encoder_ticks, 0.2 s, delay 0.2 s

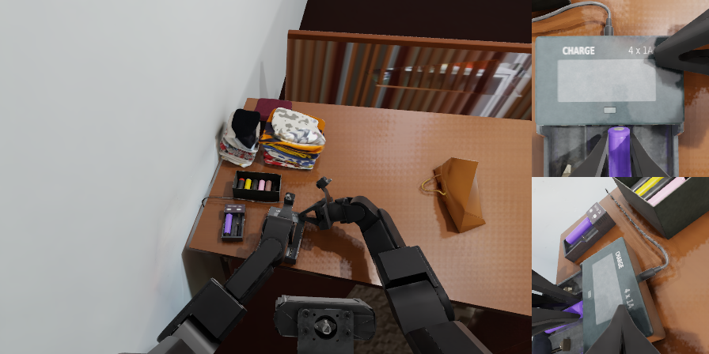R joints -39 7 18 -37 -53 57 55, 530 -28 44, 11 88 -45, 76 -37 -53, 0. L joints 24 -3 -39 85 12 26 -77, 471 25 36, 43 -10 -90, -24 -97 0, 17. Camera 0 48 871, 63 4 -77, 5 -100 -1
1600,2127,2258,1626,1443,2697,2677,0,2326,2014,1599,3014,2183,2343,1168,17

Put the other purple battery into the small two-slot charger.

1616,2131,2262,1628,1449,2682,2686,0,2328,1987,1610,3086,2147,2365,1210,0
